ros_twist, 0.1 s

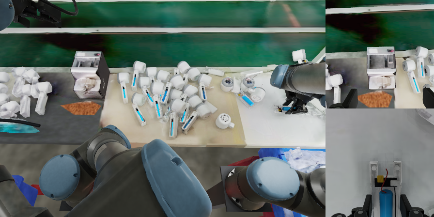R 339 -564 24, 0 0 -100, 100 -5 0, 41. L 376 350 428, 49 -1 -87, -2 -100 0, 88. Camera -99 7 764, 51 1 -86, 1 -100 0

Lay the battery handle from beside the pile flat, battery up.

right_twist: {linear: {x: 0.000, y: 0.001, z: 0.066}, angular: {x: 0.00, y: 0.00, z: 0.00}}
right_gripper: {position: 0.001}
left_twist: {linear: {x: 0.000, y: 0.000, z: 0.000}, angular: {x: 0.00, y: 0.00, z: 0.00}}
left_gripper: {position: 0.088}
